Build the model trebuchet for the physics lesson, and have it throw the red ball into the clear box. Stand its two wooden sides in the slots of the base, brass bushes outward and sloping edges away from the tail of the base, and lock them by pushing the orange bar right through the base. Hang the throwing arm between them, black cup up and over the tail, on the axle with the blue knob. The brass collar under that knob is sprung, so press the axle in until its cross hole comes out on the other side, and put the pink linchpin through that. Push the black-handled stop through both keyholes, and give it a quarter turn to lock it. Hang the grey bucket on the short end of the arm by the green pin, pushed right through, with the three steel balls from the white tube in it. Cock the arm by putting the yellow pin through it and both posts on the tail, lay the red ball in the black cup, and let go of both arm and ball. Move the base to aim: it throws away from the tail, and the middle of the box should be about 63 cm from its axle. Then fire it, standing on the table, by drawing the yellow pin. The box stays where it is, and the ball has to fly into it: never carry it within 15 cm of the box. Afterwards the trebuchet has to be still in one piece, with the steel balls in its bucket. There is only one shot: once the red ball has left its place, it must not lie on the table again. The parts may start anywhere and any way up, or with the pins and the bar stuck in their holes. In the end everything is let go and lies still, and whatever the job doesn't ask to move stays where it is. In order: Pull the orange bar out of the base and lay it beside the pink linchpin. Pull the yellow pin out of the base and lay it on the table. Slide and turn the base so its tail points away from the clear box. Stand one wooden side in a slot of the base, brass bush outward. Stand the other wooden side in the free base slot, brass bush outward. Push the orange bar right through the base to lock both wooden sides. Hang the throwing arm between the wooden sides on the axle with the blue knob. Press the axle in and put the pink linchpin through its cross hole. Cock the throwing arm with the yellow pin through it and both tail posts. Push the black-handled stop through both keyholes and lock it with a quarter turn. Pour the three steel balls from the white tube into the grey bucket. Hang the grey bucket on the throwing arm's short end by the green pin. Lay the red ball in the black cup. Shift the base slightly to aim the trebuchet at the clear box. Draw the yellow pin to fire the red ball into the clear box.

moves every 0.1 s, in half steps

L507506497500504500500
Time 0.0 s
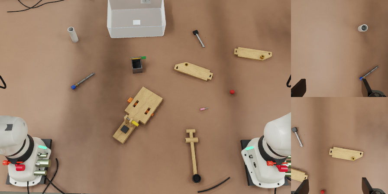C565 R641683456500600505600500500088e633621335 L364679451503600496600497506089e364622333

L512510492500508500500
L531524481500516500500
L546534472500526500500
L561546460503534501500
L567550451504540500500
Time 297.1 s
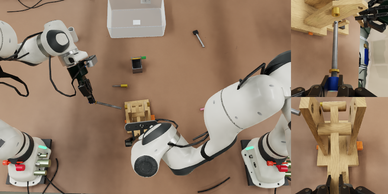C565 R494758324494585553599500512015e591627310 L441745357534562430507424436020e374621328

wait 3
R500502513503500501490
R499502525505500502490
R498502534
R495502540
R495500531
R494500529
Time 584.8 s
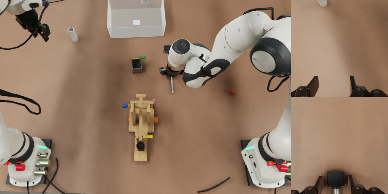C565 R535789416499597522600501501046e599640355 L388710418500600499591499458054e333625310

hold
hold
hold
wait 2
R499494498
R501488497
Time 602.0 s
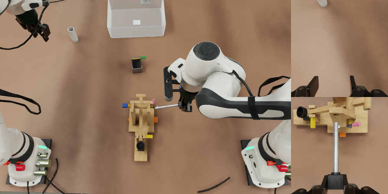C565 R536728346491600499499501600028e639618294 L388710418500600499591499458054e333625310

R488528497
R485526496
R482524495
R483520497
R488516497
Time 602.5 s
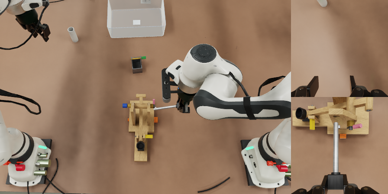C565 R535730346491600498499501600028e637617295 L388710418500600499591499458054e333625310

R490512498
R490510498
R490508498
R490508498
R491508500
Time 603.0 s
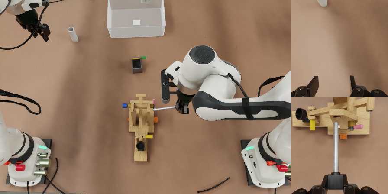C565 R534731345491600498500502600028e636617296 L388710418500600499591499458054e333625310

R495506503
R498502505
R502500508
R502498508
R503498505
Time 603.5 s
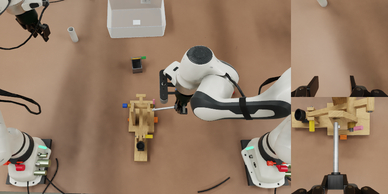C565 R533732345491600498500502600028e635617297 L388710418500600499591499458054e333625310

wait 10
R499498498
R494498496501500502490
R492498497
R489498496
R488498499
R487498500
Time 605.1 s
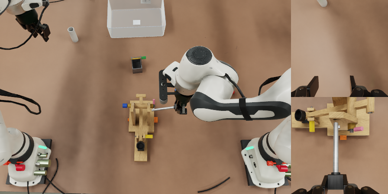C565 R533732345491600499500501600028e634617296 L388710418500600499591499458054e333625310

R487500500
R487500500
R487502500
R487502501
R487504501
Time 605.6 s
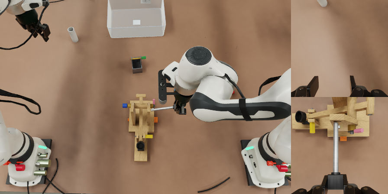C565 R532731345491600499500501600028e634617296 L388710418500600499591499458054e333625310

R490504502
R490504502
R490504502
R490502502
R492502502
R492502502
R496502500
hold
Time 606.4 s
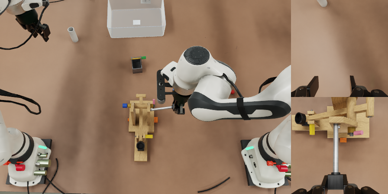C565 R530732345491600499500501600028e633617297 L388710418500600499591499458054e333625310

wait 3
R499496498
R498494496
R498492501
R498492505
R497490504
R499490503
R500494500499500503490
R501500497499500507490
R502510499500500518490
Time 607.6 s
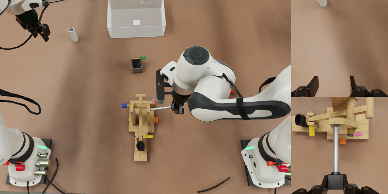C565 R529731346490599500500500600028e633617297 L388710418500600499591499458054e333625310

R504520500499500527490
R510530498499500536490
R509532496500500542490
R506530495501500544490
R505526496501500539490
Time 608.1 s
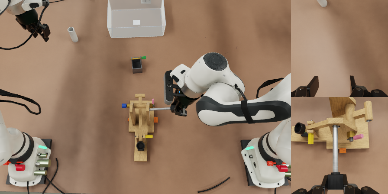C565 R529738346470596500501501600028e637617297 L388710418500600499591499458054e333625310

R506516495501500530490
R507512497500498524490
R507512497501498522490
R505512496501498522490
R500508496500498513490
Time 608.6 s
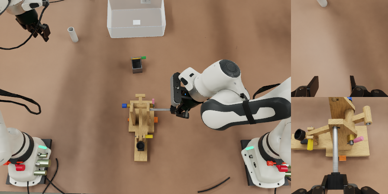C565 R529741346458591501501500600028e639617300 L388710418500600499591499458054e333625310

R496504497499498507490
R495500498498498501490
R493498499
R493498499
R495498498
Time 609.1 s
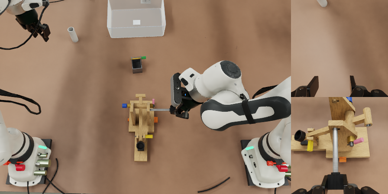C565 R528741346457590501501500600028e639617301 L388710418500600499591499458054e333625310

R496498497
hold
hold
hold
hold
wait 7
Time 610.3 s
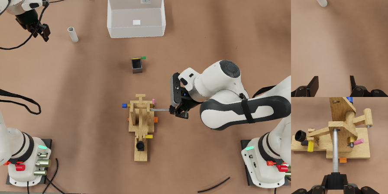C565 R528741346457590500500500600028e639617301 L388710418500600499591499458054e333625310

hold
hold
hold
hold
R495500503499496498490
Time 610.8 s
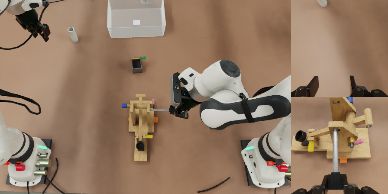C565 R528741346457590500500501600028e639617301 L388710418500600499591499458054e333625310

R488498508499492498490
R482502504500496504490
R478508499502504508490
R478508495501510502490
R478504495505514496490
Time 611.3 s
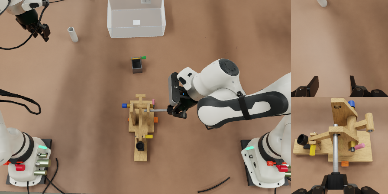C565 R525740345455589498500502600028e637617303 L388710418500600499591499458054e333625310

R477500502504508489490
R477498508505500487490
R477504513503494492490
R477508513502492499490
R480514509502498504490
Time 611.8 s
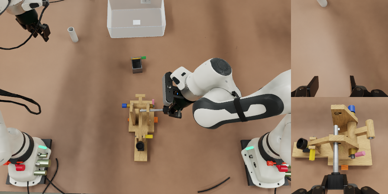C565 R521739345457590498499502600028e634616303 L388710418500600499591499458054e333625310

R480516505503502505490
R479512503503506501490
R478510501504508498490
R478508504504506494490
R477506507506502493490
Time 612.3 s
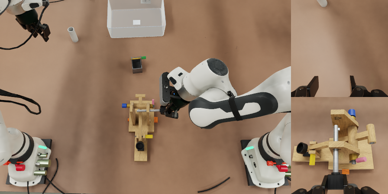C565 R517740345456590498500502600028e631616305 L388710418500600499591499458054e333625310

R476508509505498496490
R476508509
R484510508
R488510508
R490510507
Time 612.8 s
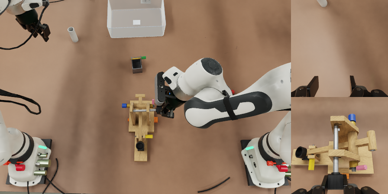C565 R513740345457590498499502600028e628616306 L388710418500600499591499458054e333625310

R492510506504500500490
R494510505504500503490
R494510505504502503490
R491510504504506503490
R491508504504508500490
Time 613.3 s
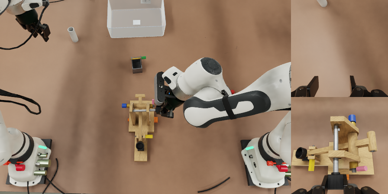C565 R513740345456590497499503600028e627616307 L388710418500600499591499458054e333625310

R490508502505508497490
R490506502504508494490
R489506505505504491490
R489506505505502496490
R487508506503500501490
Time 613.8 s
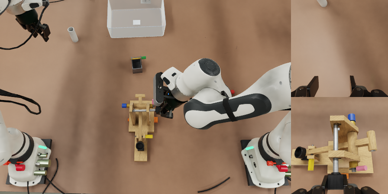C565 R513740345458591499500502600028e627617306 L388710418500600499591499458054e333625310

R487508506
R487508506
R487506506
R487506506
R487506506
R487506506
R487506506
R487506506
R487506506
R487506506
R487506506
R487506506
R487506506
R495506504504502509490
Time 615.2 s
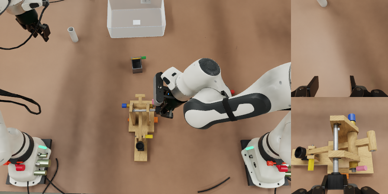C565 R513740345458591498500502600028e627617306 L388710418500600499591499458054e333625310

R504504503506502517490
R504504503505502515490
R504502503505502511490
R499502503506504508490
R495504503505504511490
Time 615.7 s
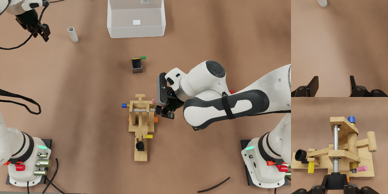C565 R513741345452588498501502600028e627616307 L388710418500600499591499458054e333625310

R492502502505506506490
R492500502506506499490
R492498502505504491490
R490496502505502487490
R493496503503498488490
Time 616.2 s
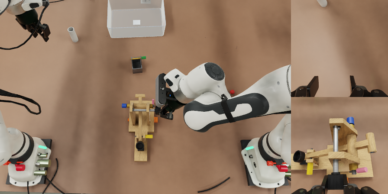C565 R512741345453588501502500600028e626617307 L388710418500600499591499458054e333625310

R494496505500494491490
R494498505500492500490
R494498505502492508490
R495500504501496515490
R495502503501500522490
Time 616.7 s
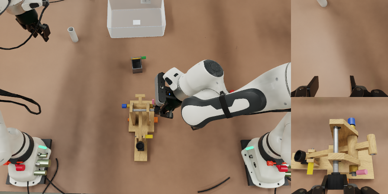C565 R511741346451587498498502600028e625617308 L388710418500600499591499458054e333625310

R496502500503506516490
R499504498507512510490
R502500499507512497490
R506498499505512487490
R510496502503508479490
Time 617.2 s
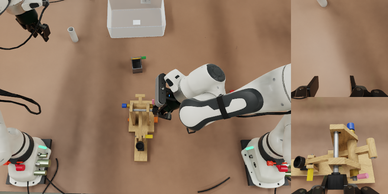C565 R509741345449586501503501600028e624617308 L388710418500600499591499458054e333625310

R512494503502504472490
R513496505501498488490
R513500505500496504490
R513500505502496508490
R511500506503498505490
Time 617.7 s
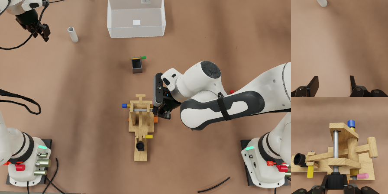C565 R510741345453588499501502600028e624617308 L388710418500600499591499458054e333625310

R511498504
R510498502
R510498502
R510498502
R510498502
R510498502
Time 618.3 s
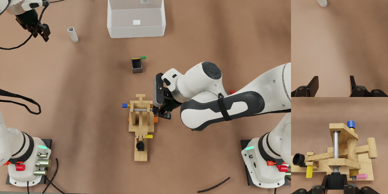C565 R510741346452588500501500600028e624617308 L388710418500600499591499458054e333625310

R509498500
R507498501
R504498500
hold
hold
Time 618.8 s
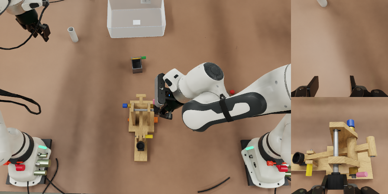C565 R511741346452588501501500600028e625617307 L388710418500600499591499458054e333625310

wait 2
R495500503
R492500502501498502490
R487500501
R483502501500500504490
R478502501501502502490
R474502501
R470502503499500498490
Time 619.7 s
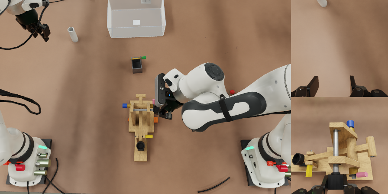C565 R511741346451587501501499600028e625617307 L388710418500600499591499458054e333625310

R468502502
R468502502
R472502502
R475502503
R477502502
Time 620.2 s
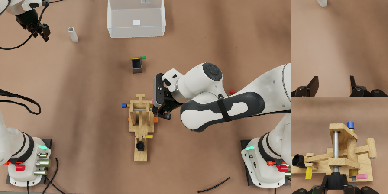C565 R509741346451587501501499600028e624617308 L388710418500600499591499458054e333625310

R478502501
R481502502
R484502503
R490502502
hold
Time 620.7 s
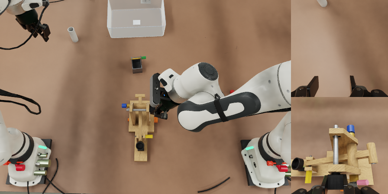C565 R506741346451587501501500600028e622617309 L388710418500600499591499458054e333625310

hold
hold
hold
R499502503515500499490
R497502504530498499490
R497502504545500501490
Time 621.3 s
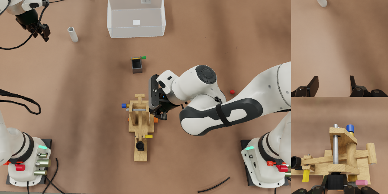C565 R506741346453588507500492600028e621617307 L388710418500600499591499458054e333625310

R502502504550500503490
R506504504553500504490
R506504504555498505490e464528358
R506504504559498503490e458546321
R509504505563498503490e456568289
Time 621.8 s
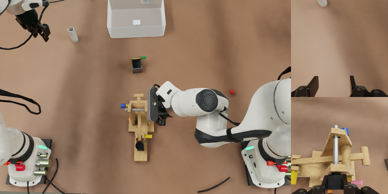C565 R505740346452583529500467594028e618620293 L388710418500600499591499458054e333625310

R513506505569498501490e458592265
R518508505572500497490e467618257
R522510505572500497490
R523510507567500497490
R519506507565498498490
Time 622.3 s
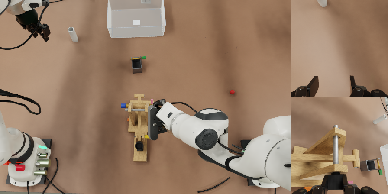C565 R506740346454568557500436577028e613637259 L388710418500600499591499458054e333625310

R511502506564498499490
R504498505564496501490
R504498505563496502490
R504498505564498499490e538698387
R504498505564498499490
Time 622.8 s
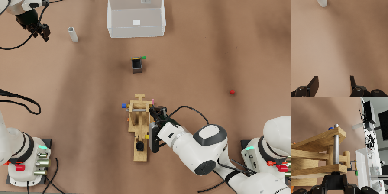C565 R506741346453546575498414551028e616664236 L388710418500600499591499458054e333625310

R504500505564498499490
R504500505564498499490
R504500505564498499490
R504500505564498499490
R504500505562496500490
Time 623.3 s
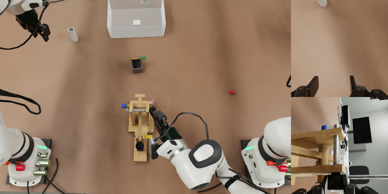C565 R506740346454518587498402519028e624694227 L388710418500600499591499458054e333625310

R504500505562496500490e551658505
R504500505546496498490e535610508
R504500503528496498490
R502500504513498499490
R504500503
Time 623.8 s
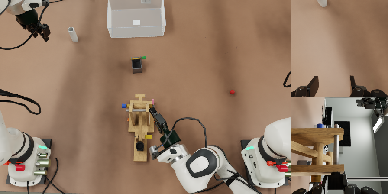C565 R506740347452498588497400497028e630711228 L388710418500600499591499458054e333625310

R505502502
R505502502
R505502502
R505502502
R505502502
R505502502
R505502502
R505502502
R505502502
R505502502502500499516
R505502502502500499516
R505502502502500499516
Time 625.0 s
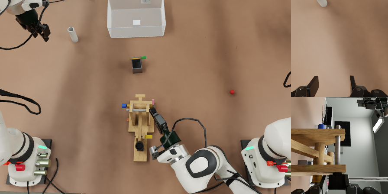C565 R507741346452498588496400496038e630711228 L388710418500600499591499458054e333625310

R504496505501500502510
R503488505
R502486504
R502486504
R502486504
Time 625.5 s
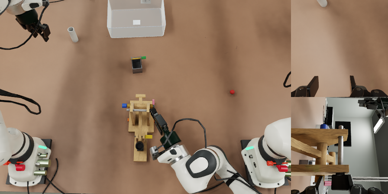C565 R507742346452499588496400496044e630711228 L388710418500600499591499458054e333625310

R502486504
R502486504
R502486504
R501488502
R500492500
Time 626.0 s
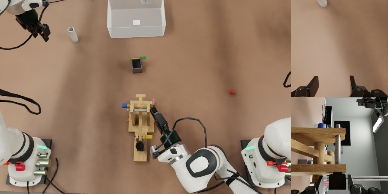C565 R507741347453498588497400496044e630711228 L388710418500600499591499458054e333625310

R499494498
hold
hold
hold
hold
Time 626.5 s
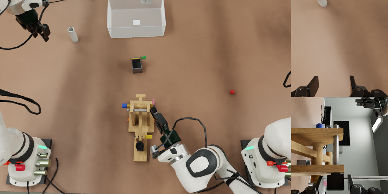C565 R507740347453497588498400496044e630712228 L388710418500600499591499458054e333625310

hold
hold
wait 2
R505502496 L502504504502496499506
R506502490 L503506507504494498506
R515498475 L507514519509486496500
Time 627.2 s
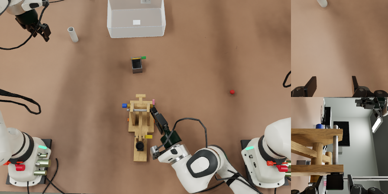C565 R507740346452497588498400496044e631711228 L388710418501600500591499459060e333625310

R522496463e535452495 L510522526515480495500
R538482458496504497500e545420492 L512534539522470494500
R550472456494508496500 L513544547526464494500
R563456475486516493500 L512550554531460496500
R573448495481524491500 L513552556534456497500
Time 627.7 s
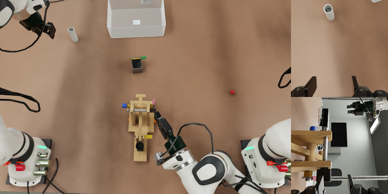C565 R511733339452497588499400495044e639703228 L391716426506599515597498476060e334624309

R579450522473530486500e510308511 L512550554533458500500
R581456541468534484500e492298521 L511548552531460501500
R570476545468530484500 L509538542525468501500
R572488550466534483500 L508538545525466501500
R576494553464534484500 L509540551526464503500
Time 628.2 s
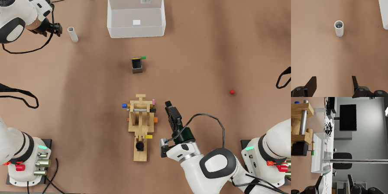C565 R522721346468511594495401510044e641680229 L393724434502594533600498499060e342622310

R562498544469528486500 L507534543522470505500
R566502546467530487500 L509540547525468506500
R571504548465534488500 L511542552528464507500
R557506537471528489500e483386554 L508534545522472505500
R561510540467530491500e483384563 L511540548522470505500
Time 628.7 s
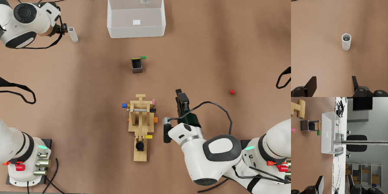C565 R533717355485528595495404528044e638662236 L395730441492589546598500518060e354620316

R568510545463532491500 L511540557526466508500
R555510536470526492500 L508528554523472507500
R559510541468528493500 L516532561526470508500
R563512545464532495500 L514536568527466510500
R552510535471526496500 L508528558522472509500
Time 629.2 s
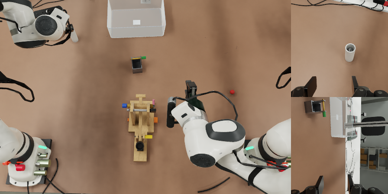C565 R544717364500544590499410544044e636649243 L397737447480581554593500536060e365620324

R554508541468528497500 L510532564524470513500
R559506545466532498500 L510534568527466516500
R548504537472528498500e478436561 L510524559524472513500
R550502545470530501500e474432567 L518530562526470517500
R554500550468534502500 L518534567528466518500
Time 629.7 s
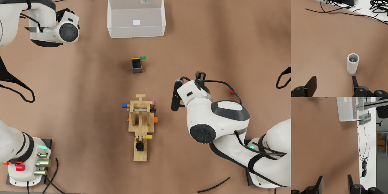C565 R554716371513558580509419558044e635640251 L398743454464573558585501553060e376623334

R542498542473528499500 L515524559525474515500
R547498549470530503500 L521532563526472519500
R552496553467534505500 L519536568528468522500
R544494546473528504500 L516528559522474518500
R548492550471530505500 L522542560523470520500
